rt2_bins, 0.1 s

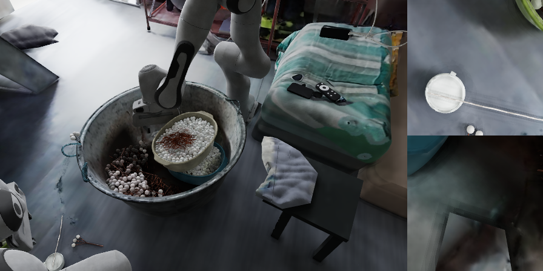R 223 -147 138, -16 19 -97, 80 60 -2, 76. L 306 432 218, -5 0 -100, 84 -55 -4, 77. Camera -321 485 1065, 29 -57 -77, -89 -46 0

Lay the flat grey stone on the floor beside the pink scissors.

0 128 128 128 128 128 128 0 128 128 128 128 128 128 0
